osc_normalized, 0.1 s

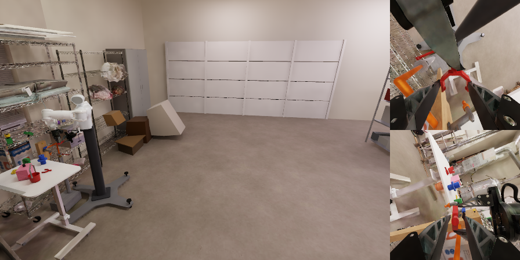R 278 -39 63, 47 87 -11, 35 -7 93, 30. L 315 -8 58, -15 21 -97, -55 79 26, 55. Camera -412 2536 1026, -32 -88 -35, -94 35 0

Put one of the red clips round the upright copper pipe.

[0.000, 0.000, 0.000, 0.000, 0.000, 0.000, 0.43, 0.000, 0.000, 0.000, 0.000, 0.000, 0.000, 0.67]
